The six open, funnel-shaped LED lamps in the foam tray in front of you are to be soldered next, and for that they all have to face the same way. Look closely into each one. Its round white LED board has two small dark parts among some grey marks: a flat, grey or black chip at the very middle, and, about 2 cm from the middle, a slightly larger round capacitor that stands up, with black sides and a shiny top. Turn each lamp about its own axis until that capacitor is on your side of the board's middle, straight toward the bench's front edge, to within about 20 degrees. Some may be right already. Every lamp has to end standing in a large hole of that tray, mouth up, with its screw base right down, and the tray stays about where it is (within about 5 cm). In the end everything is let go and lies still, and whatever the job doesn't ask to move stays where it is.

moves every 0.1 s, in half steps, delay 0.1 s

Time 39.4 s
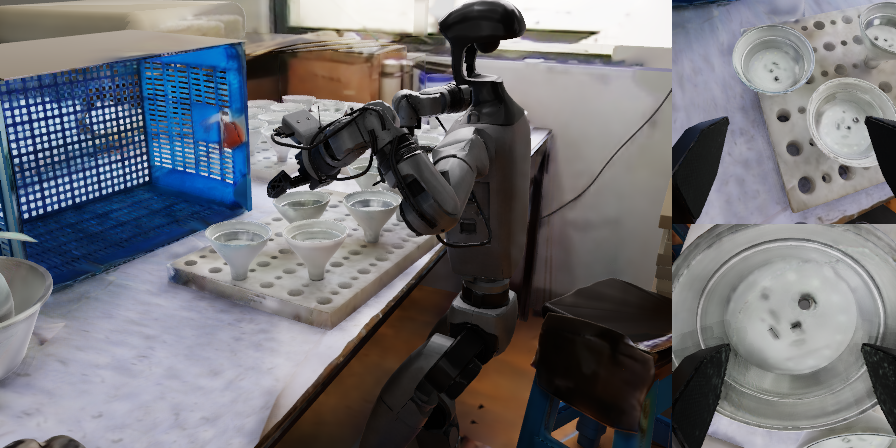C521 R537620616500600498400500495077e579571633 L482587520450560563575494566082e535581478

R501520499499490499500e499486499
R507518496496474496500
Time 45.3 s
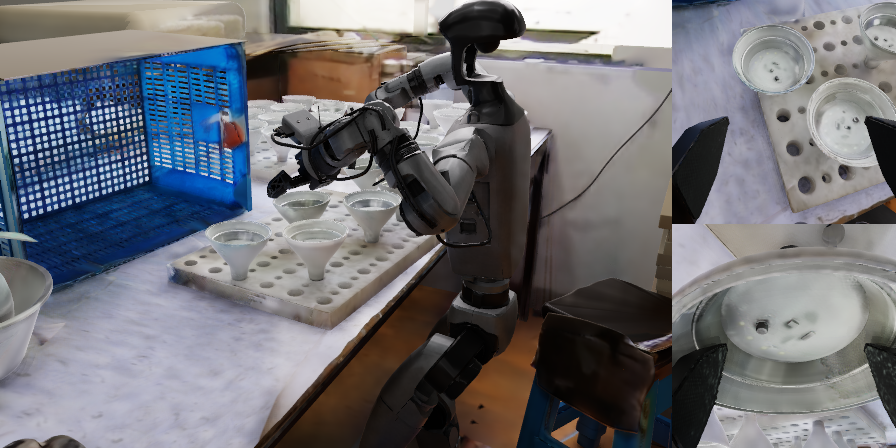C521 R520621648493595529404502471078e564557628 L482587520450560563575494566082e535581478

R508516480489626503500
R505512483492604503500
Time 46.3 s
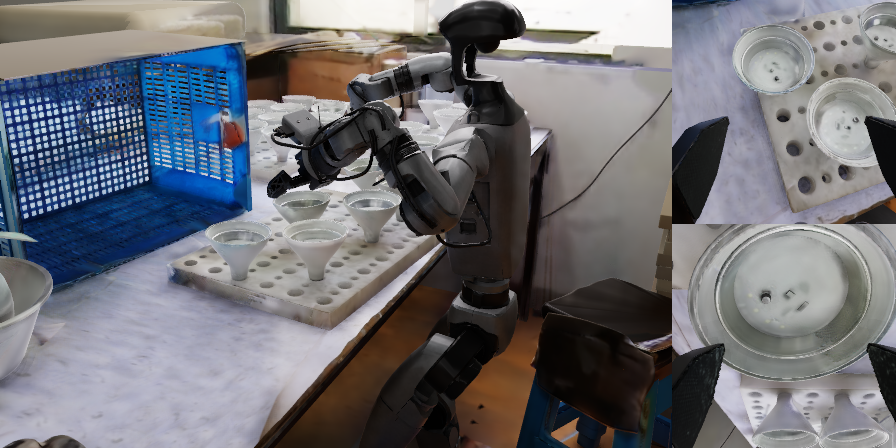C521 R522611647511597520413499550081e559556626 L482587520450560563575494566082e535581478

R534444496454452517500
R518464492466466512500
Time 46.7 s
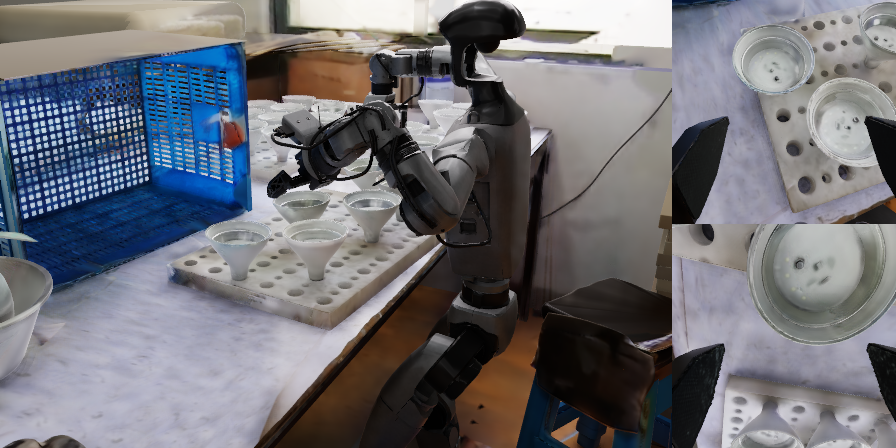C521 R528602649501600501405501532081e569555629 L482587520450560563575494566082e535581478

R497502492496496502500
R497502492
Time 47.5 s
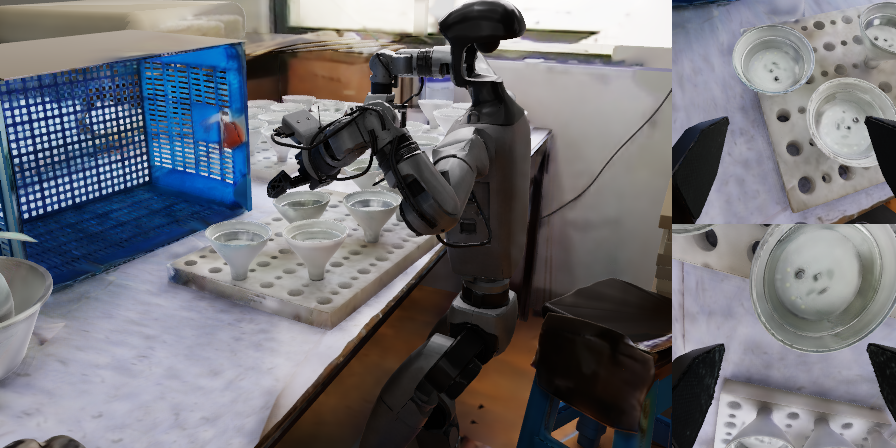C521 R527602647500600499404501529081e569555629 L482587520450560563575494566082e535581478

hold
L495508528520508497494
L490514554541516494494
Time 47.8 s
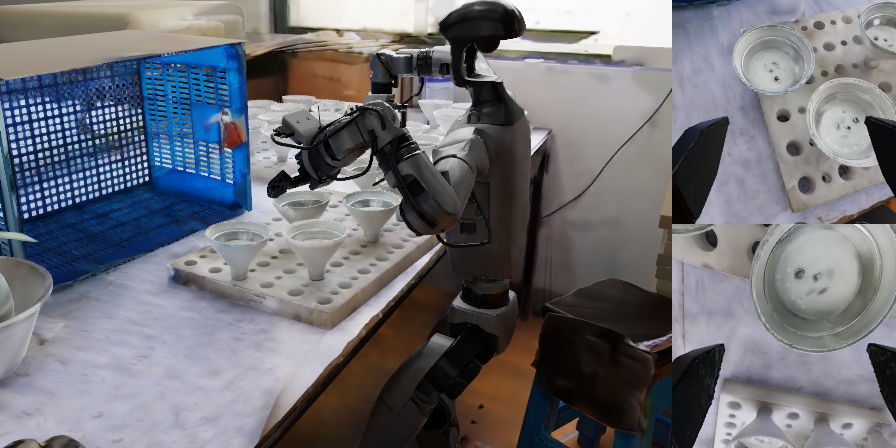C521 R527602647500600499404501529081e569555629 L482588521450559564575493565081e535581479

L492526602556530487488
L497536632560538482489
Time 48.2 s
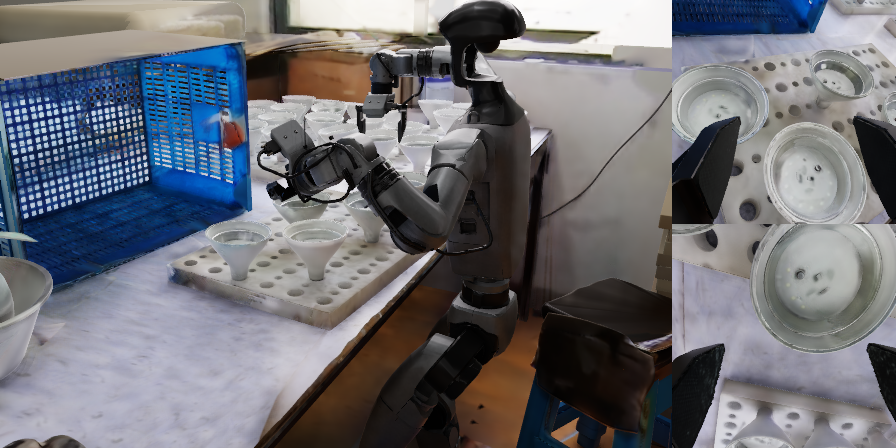C521 R527602647500600499404501529081e569555629 L480591537465537586584471546067e530590482

L550544648486562500500e426478543
L560544644472566507500
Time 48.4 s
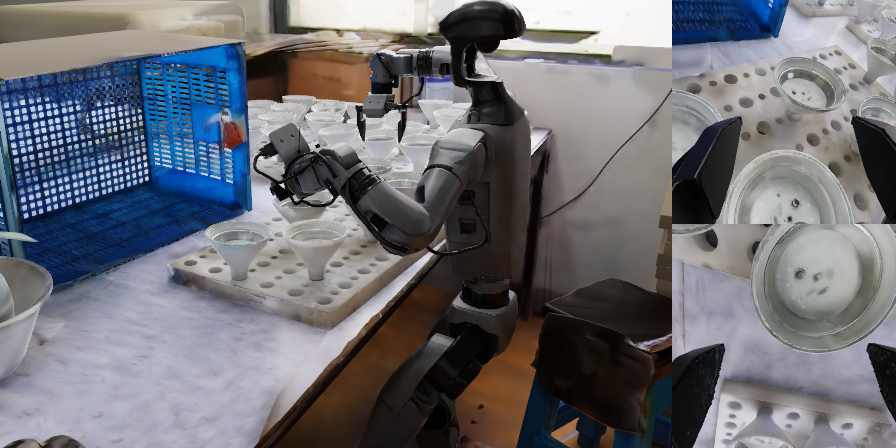C521 R527602647500600499404501529081e569555629 L482593551481534592590469530066e524590486

L574550632450570516500
L579562621430572522500
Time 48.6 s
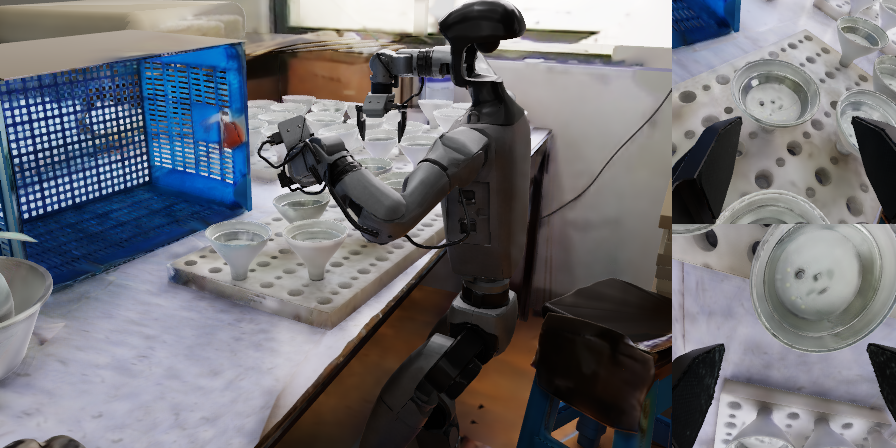C521 R527602647500600499404501529081e569555629 L488594565499540592596476512066e516587493

L582568594410570528500
L579570571401564536500
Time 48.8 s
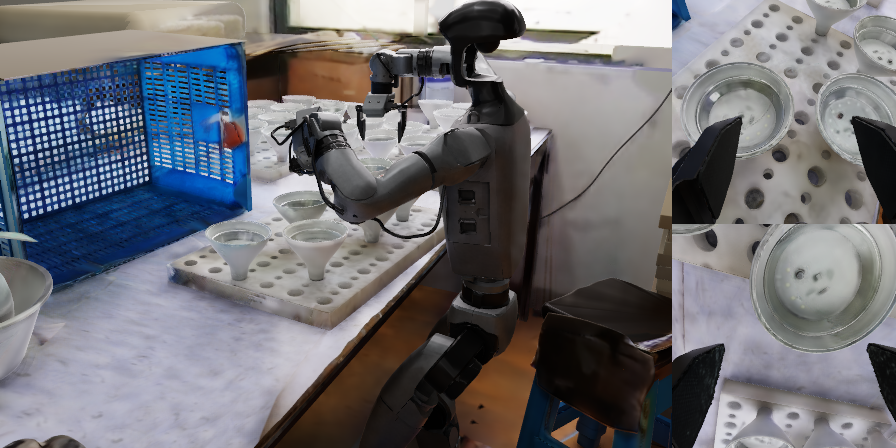C521 R527602647500600499404501529081e569555629 L497596577516557581599485491066e507582505

L568562539397554543500
L560552521398548547500
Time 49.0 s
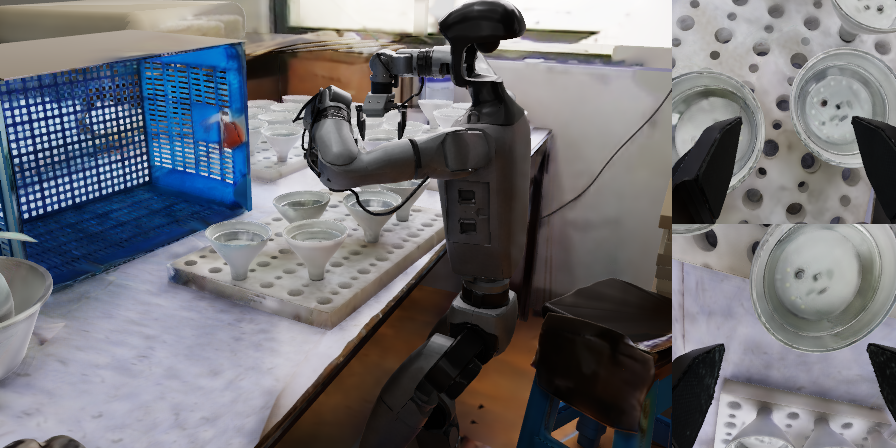C521 R527602647500600499404501529081e569555629 L503600583522574564597491476066e502576516

L544542497398540553500
L538534489401536558500
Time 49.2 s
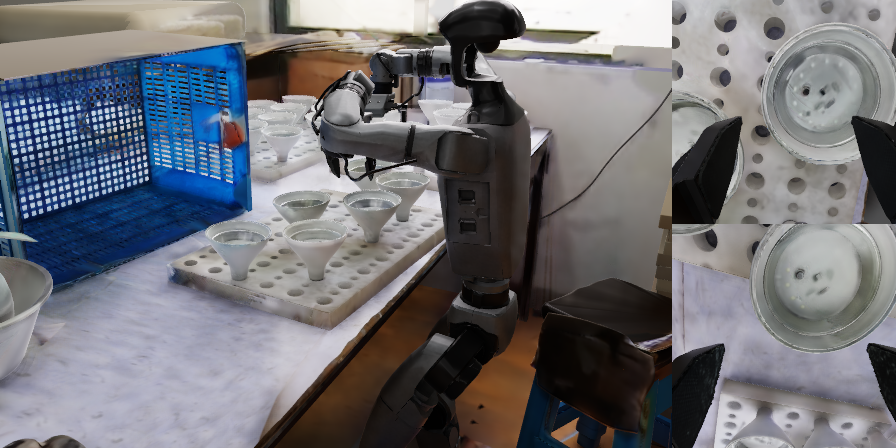C521 R527602647500600499404500529081e569555629 L513605587517595527590496457066e505564536

L521530484420526554500
L512526487438520546500
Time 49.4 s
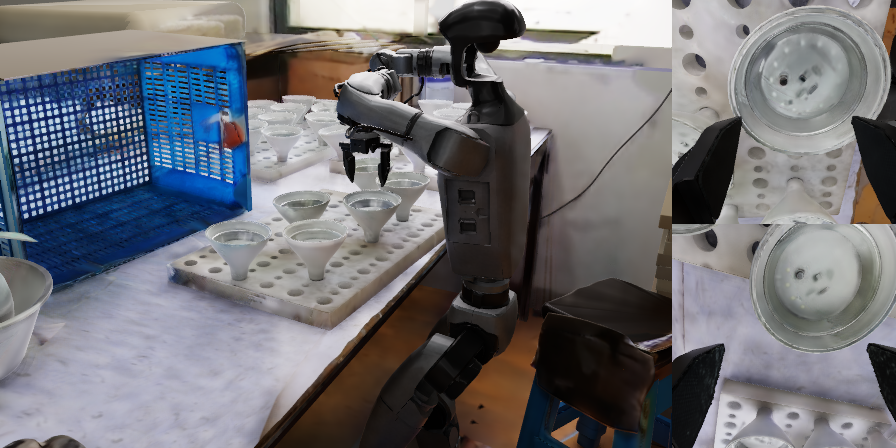C521 R527602647500600499404500529081e569555629 L518608587506600503585496447066e511557547

L494510492468506528500
L487498499488500516500
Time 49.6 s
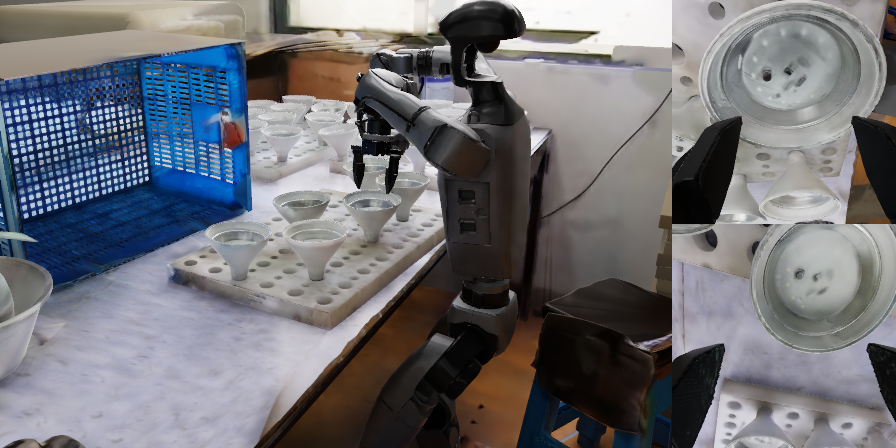C521 R527602647500600499404500529081e569555629 L521612585491597479580495440066e520555557

L483492501500496508500
L489492503502500507500
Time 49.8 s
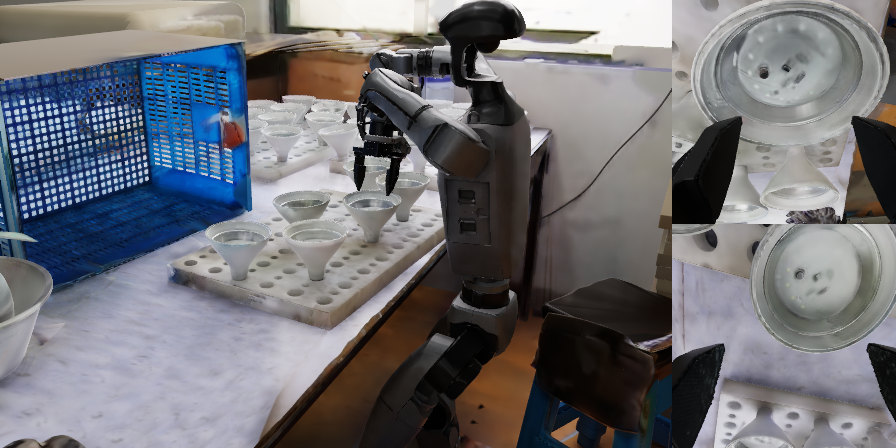C521 R527602647500600499404500529081e569555629 L520612585488596476580495441066e522555558

L492492503502500507500
L492492503502500507500
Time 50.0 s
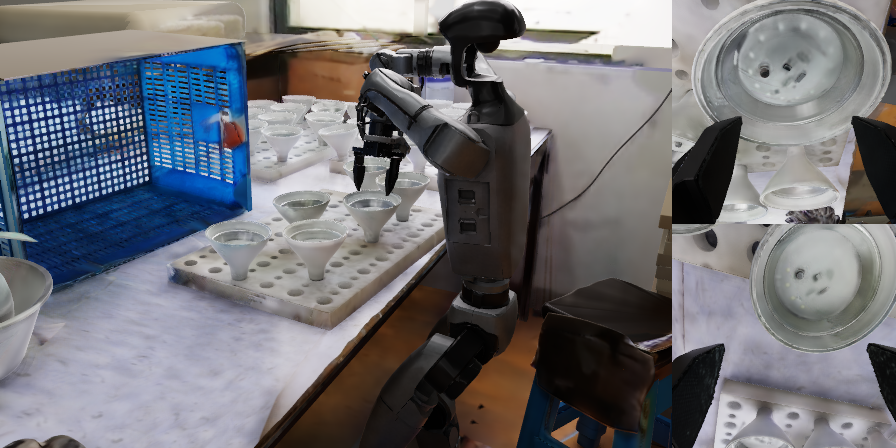C521 R527602647500600499404500529081e569555629 L520612585488596476580495441066e522555558

L492496503
L496498502
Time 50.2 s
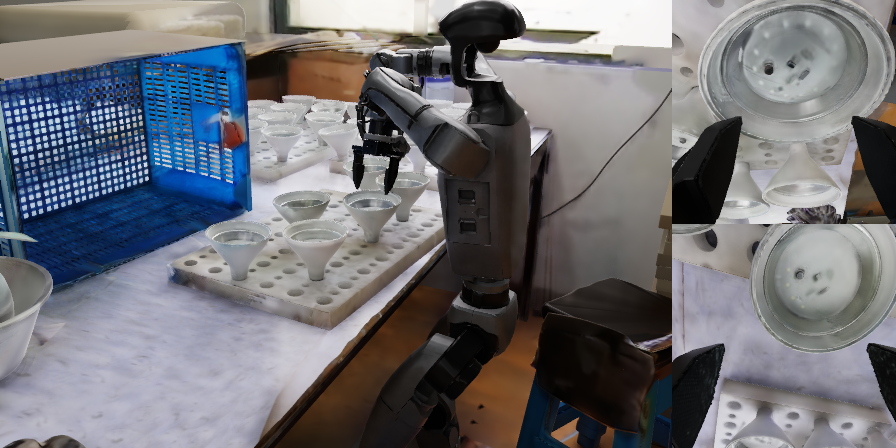C521 R527602647500600499404500529081e569555629 L520612585487596476580496441066e522554558

hold
hold
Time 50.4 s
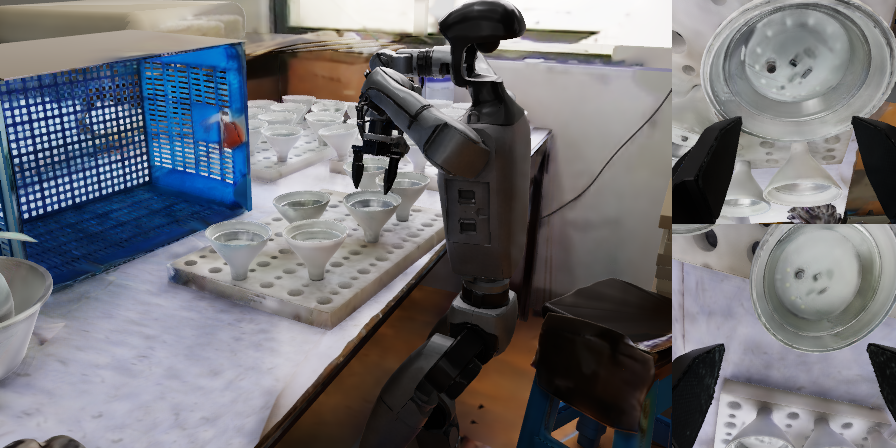C521 R527602647500600499404500529081e569555629 L519612585486596476580497441066e523554558

hold
hold
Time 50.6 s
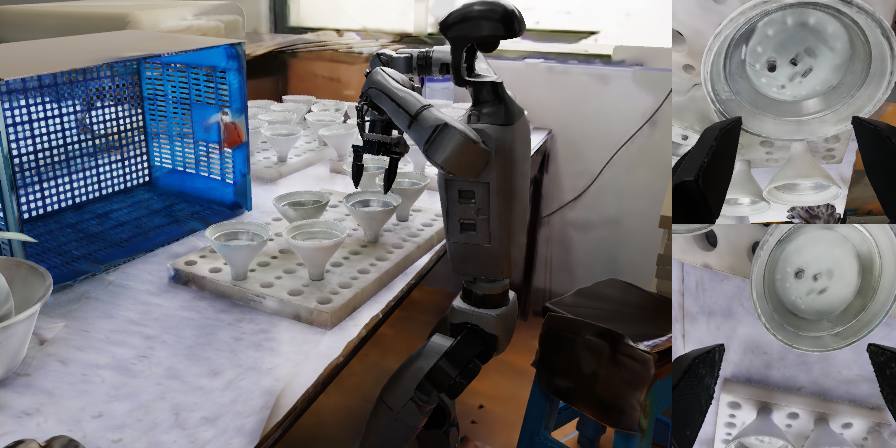C521 R527602647500600499404500529081e569555629 L519611585486596476581498441066e523554558

L499534499500500500504
L500568497
L501572499501500499515
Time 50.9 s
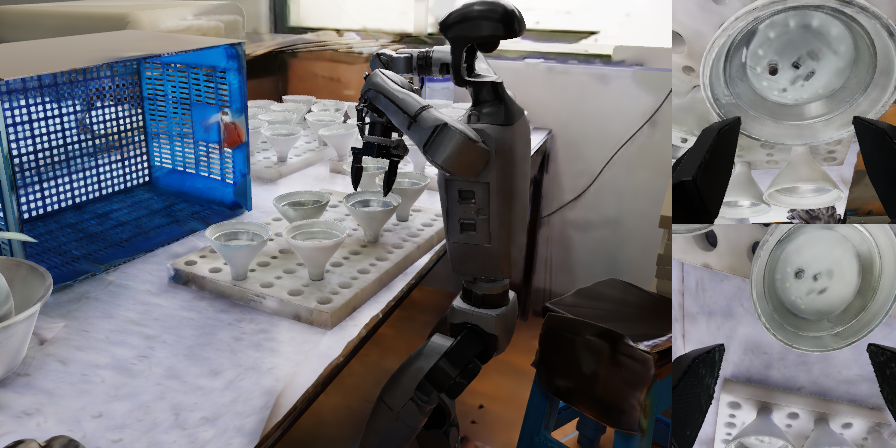C521 R527602647500600499404500529081e569555629 L519615585486596476581498441068e522557559

L501552501503502500513
L500524503503506500507
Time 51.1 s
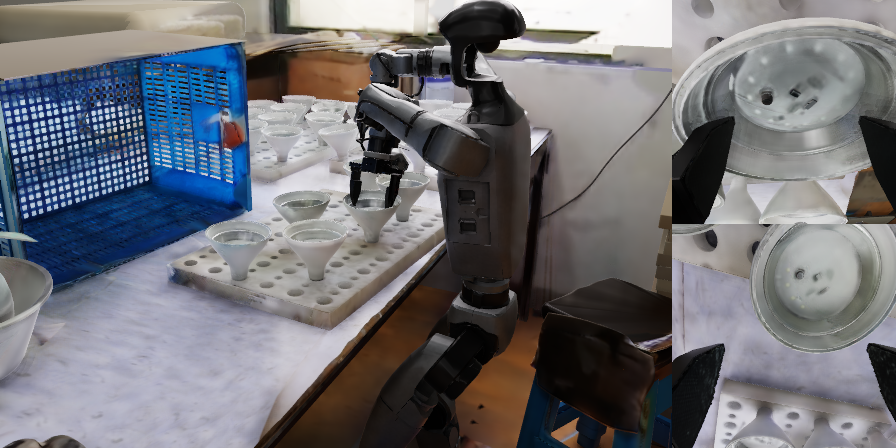C521 R527602647500600499404500529081e569555629 L519621584486596476581497441075e520561560

L501514501500512500500
L503512500499526499500
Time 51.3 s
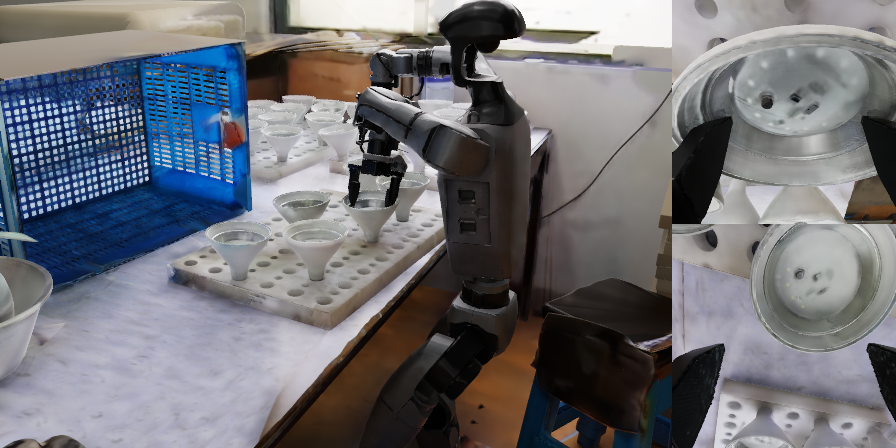C521 R527602647500600499404500529081e569555629 L519622584486596477582498443077e520563560

L503512500499538499500
L504512501497566497500e491476483
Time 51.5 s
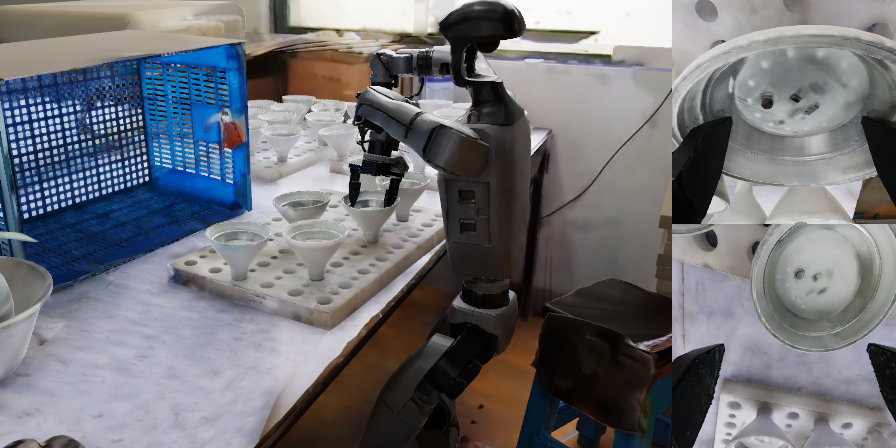C521 R527602647500600499404500529081e569555629 L519622584484596478578499437077e520562559

L504512501497586497500e487470476
L507514501497606497500
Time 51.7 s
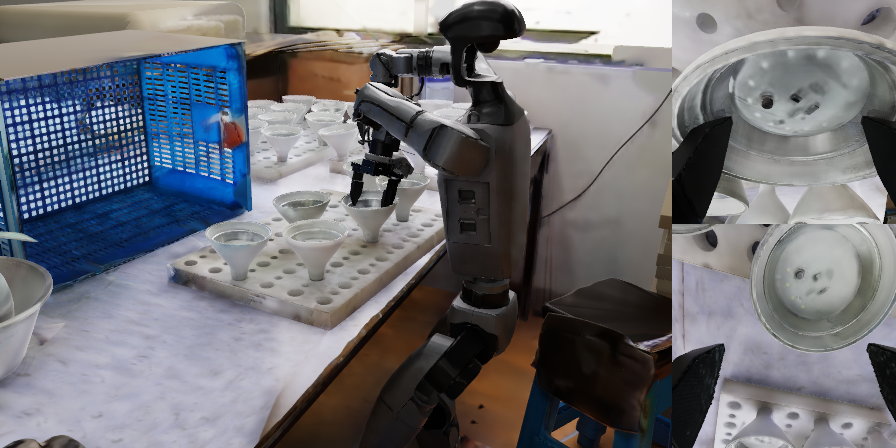C521 R527602647500600499404500529081e569555629 L518622585479596482564499423077e519560558

L508514500498616496500
L511516500496624496500
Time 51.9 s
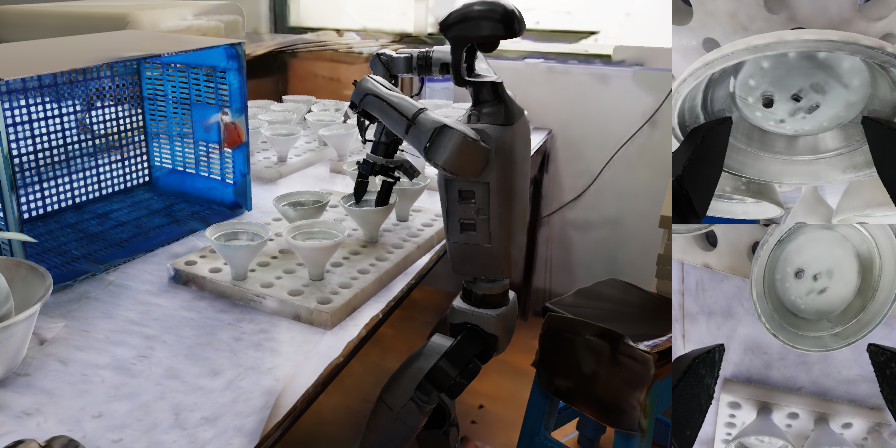C521 R527602647500600499404500529081e569555629 L518622585475596489539500408077e517556554

L511514500494626497500
L514514497494628497500
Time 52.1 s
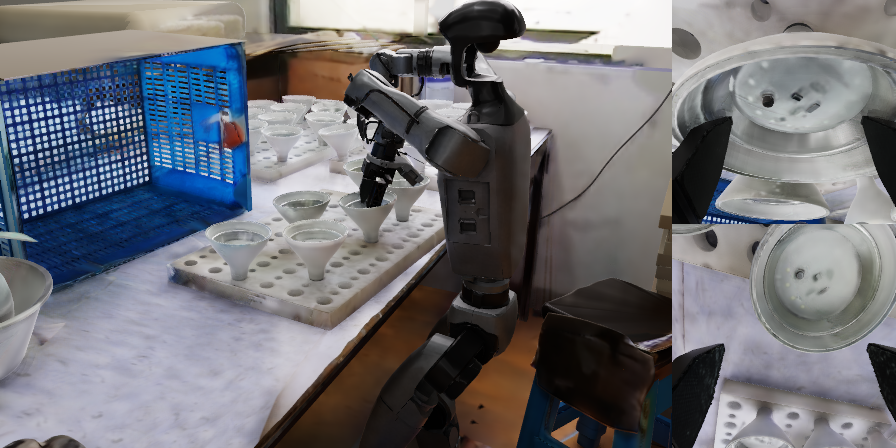C521 R527602647500600499404500529081e569555629 L517622585472596500504501400077e515554550

L517516494493630499500
L515516490493628499500
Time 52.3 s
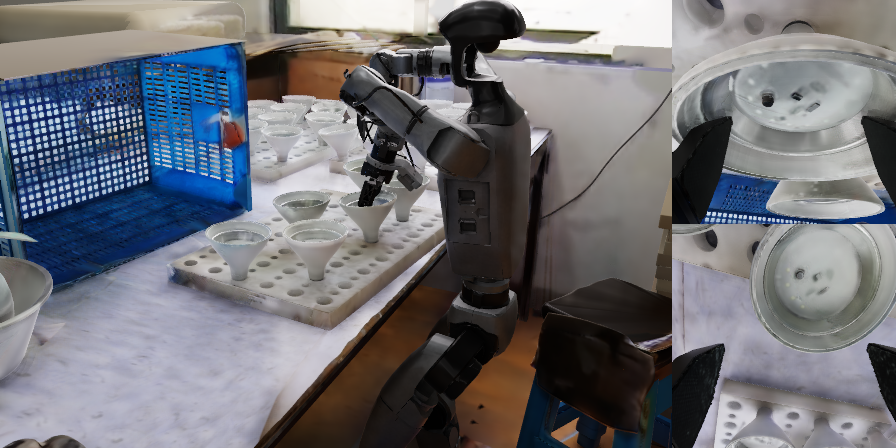C521 R527602647500600499404500529081e569555629 L517621586474596511467502406078e513552546

L515516487490626499500e475512463
L515516484489618500500e478520471
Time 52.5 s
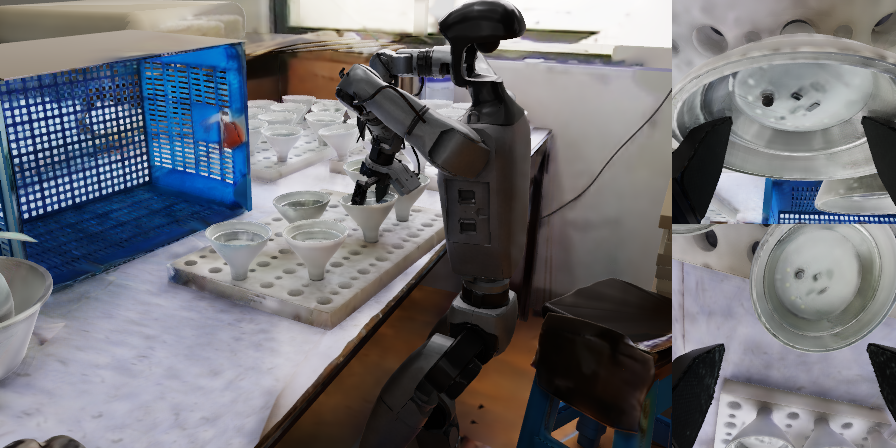C521 R527602647500600499404500529081e569555629 L517622587479595521435503424078e511551542

L511514483489610503500
L508514480489598503500
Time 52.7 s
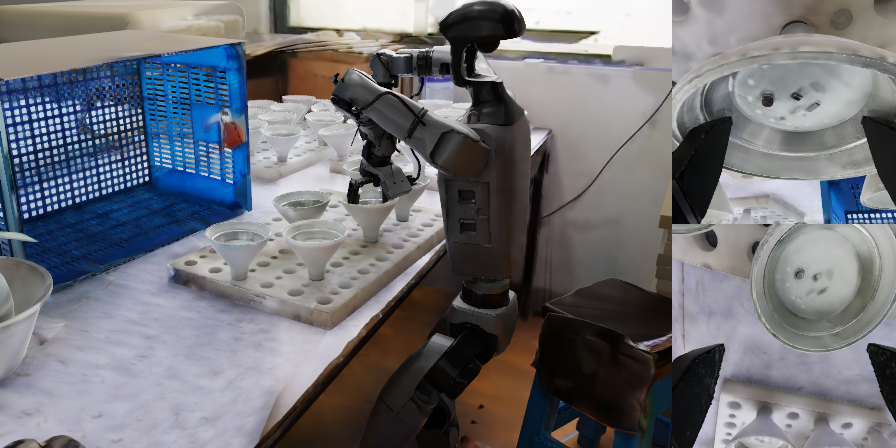C521 R527602647500600499404500529081e569555629 L518622587487595528413503451078e509552539

L504514479489588503500
L499514480489576503500
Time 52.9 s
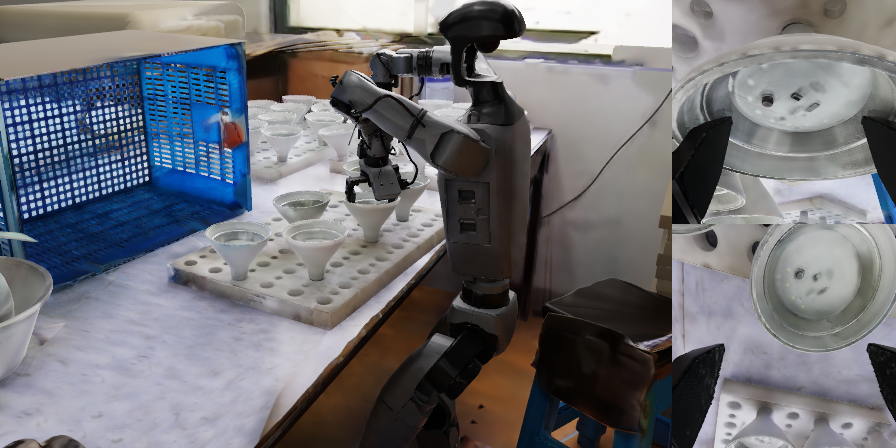C521 R527602647500600499404500529081e569555629 L518622587495595530403502478078e509553539

L499514480490570505500
L497514480490564505500
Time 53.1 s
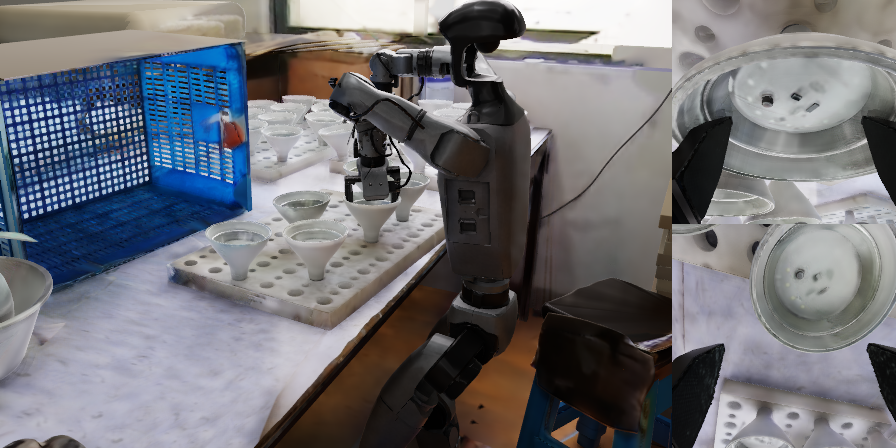C521 R527602647500600499404500529081e569555629 L519622587501595531400502496078e509553539

L495514482493562504500
L495514482493562504500e490520496
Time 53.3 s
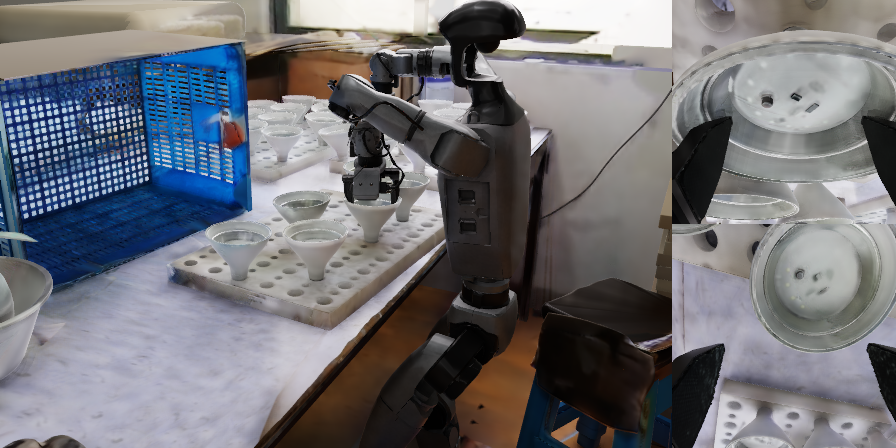C521 R527602647500600499404500529081e569555629 L519622587508595530402502520078e508554538

L494514483495562506500
L495514485493554507500
